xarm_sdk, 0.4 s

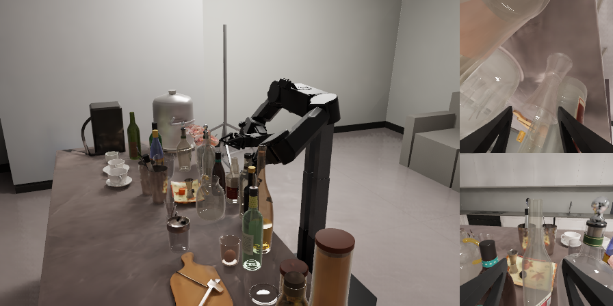R 333 -174 231, 98 13 12, 13 -99 -1, 62. L 368 156 93, 53 19 -83, -79 47 -40, 51. Camera 1002 1680 887, -33 -88 -34, -94 35 0
right.set_servo_cartesian([333.3, -174.4, 230.7, -2.8, -83.1, -169.4])
right.set_gripper_position(531)
left.set_servo_cartesian([368.3, 155.6, 92.7, -154.2, 23.6, -110.0])
left.set_gripper_position(437)

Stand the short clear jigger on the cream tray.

right.set_servo_cartesian([333.3, -174.5, 230.6, -3.0, -83.1, -169.3])
right.set_gripper_position(541)
left.set_servo_cartesian([367.8, 156.2, 86.6, -154.9, 23.1, -110.5])
left.set_gripper_position(446)
